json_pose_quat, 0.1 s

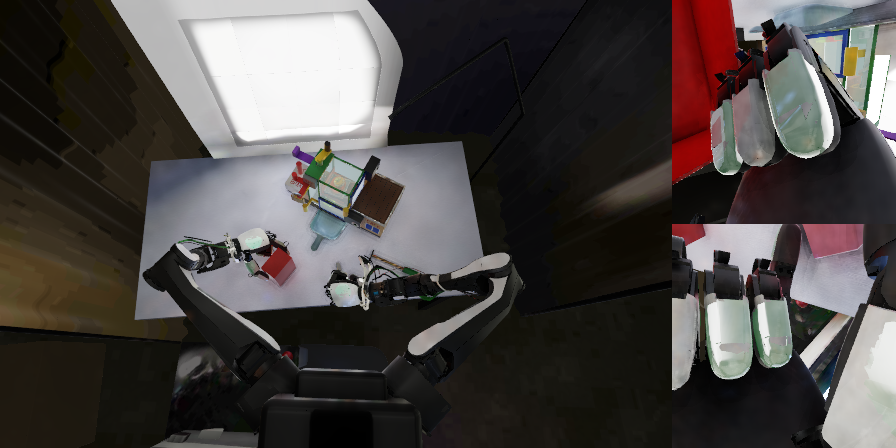R 243 -9 15, 7 2 -100, 30 -96 0, 49, tips 44 113 76, 49 38 82, 24 79 11, 36 79 -5, 51 78 -21. L 285 216 66, -55 -71 -44, 79 -61 -1, 82, tips 16 -129 70, 18 -20 74, 16 -78 7, 32 -76 -5, 50 -74 -17. Camera 6 18 1191, 35 0 -94, 1 -100 1
{"right": {"position": [0.243, -0.009, 0.015], "rotation": [0.004, -0.988, -0.149, -0.036], "gripper": 0.049, "thumb": [0.044, 0.113, 0.076], "index": [0.049, 0.038, 0.082], "middle": [0.024, 0.079, 0.011], "ring": [0.036, 0.079, -0.005], "little": [0.051, 0.078, -0.021]}, "left": {"position": [0.285, 0.216, 0.066], "rotation": [0.232, 0.760, 0.377, -0.476], "gripper": 0.082, "thumb": [0.016, -0.129, 0.070], "index": [0.018, -0.020, 0.074], "middle": [0.016, -0.078, 0.007], "ring": [0.032, -0.076, -0.005], "little": [0.050, -0.074, -0.017]}}

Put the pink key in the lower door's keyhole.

{"right": {"position": [0.240, -0.007, 0.010], "rotation": [0.006, -0.988, -0.149, -0.032], "gripper": 0.003, "thumb": [0.044, 0.107, 0.074], "index": [0.049, 0.045, 0.080]}, "left": {"gripper": 0.038}}
